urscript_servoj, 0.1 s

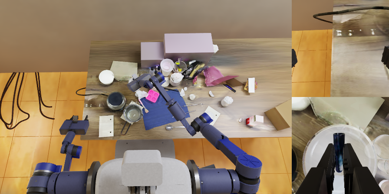R joints -51 103 56 -71 10 74 4, 614 58 138, 48 33 -81, 56 -83 -1, 7. L joints 108 89 -75 -128 16 61 -13, 371 418 111, 77 -1 -64, -2 -100 -1, 82. Camera 57 -12 1310, 35 0 -94, -2 -100 0
servoj([-0.8940, 1.8005, 0.9832, -1.2353, 0.1781, 1.2911, 0.0713]) # right
rq_move(234) # right
servoj([1.8934, 1.5614, -1.3007, -2.2327, 0.2760, 1.0693, -0.2309]) # left
rq_move(0) # left

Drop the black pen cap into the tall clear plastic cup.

servoj([-0.9102, 1.7966, 0.9776, -1.2212, 0.1727, 1.2640, 0.0673]) # right
rq_move(255) # right
servoj([1.8997, 1.5643, -1.2995, -2.2293, 0.2807, 1.0604, -0.2309]) # left
